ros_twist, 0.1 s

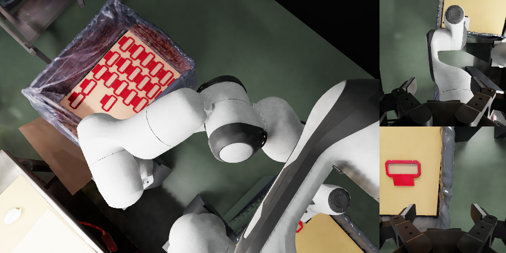R -333 353 -56, 1 0 -100, -9 -100 0, 85. L -368 191 517, -4 1 -100, 100 1 -4, 85. Camera -102 6 1079, -13 -12 -98, -67 74 0

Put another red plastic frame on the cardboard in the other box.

right_twist: {linear: {x: -0.042, y: -0.162, z: 0.028}, angular: {x: 0.01, y: 0.01, z: 0.02}}
right_gripper: {position: 0.085}
left_twist: {linear: {x: 0.000, y: 0.000, z: 0.000}, angular: {x: 0.00, y: 0.00, z: 0.00}}
left_gripper: {position: 0.085}
